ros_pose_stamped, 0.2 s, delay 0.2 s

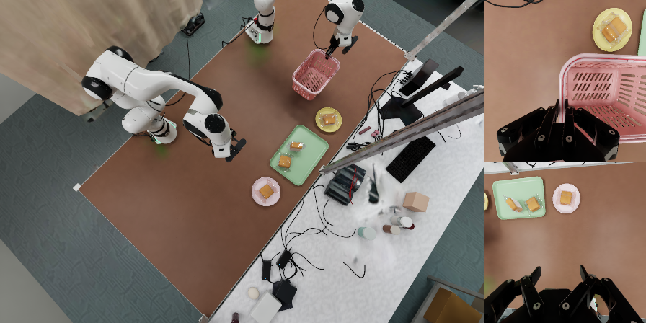R 463 -386 392, 0 5 -100, 2 -100 -5, 89. L 516 521 234, 0 -4 -100, 4 -100 4, 16. Camera 724 -554 1405, -14 16 -98, 75 66 0
right_pose: {position: {x: 0.4634, y: -0.3863, z: 0.3918}, orientation: {x: -1.000, y: -0.011, z: 0.001, w: 0.025}}
right_gripper: {position: 0.0888}
left_pose: {position: {x: 0.5163, y: 0.5207, z: 0.2335}, orientation: {x: 1.000, y: 0.018, z: 0.000, w: 0.018}}
left_gripper: {position: 0.0161}

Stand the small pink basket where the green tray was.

right_pose: {position: {x: 0.4633, y: -0.3860, z: 0.3918}, orientation: {x: -1.000, y: -0.010, z: 0.001, w: 0.025}}
left_pose: {position: {x: 0.5221, y: 0.5925, z: 0.2191}, orientation: {x: 1.000, y: 0.009, z: -0.001, w: 0.028}}
left_gripper: {position: 0.0000}
